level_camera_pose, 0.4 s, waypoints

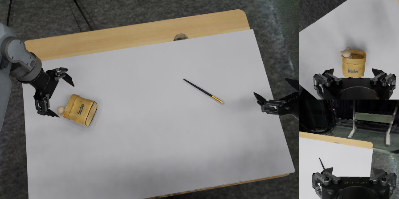R 341 988 387, -35 59 73, 91 2 42, 102. L -245 1034 353, 33 94 -13, 35 1 94, 102. Camera 1137, 0 94 33, 100 0 0
R585747347465559573591502542102 L439759338533594487535501594102

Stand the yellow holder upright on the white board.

L446776337533594487535501594102
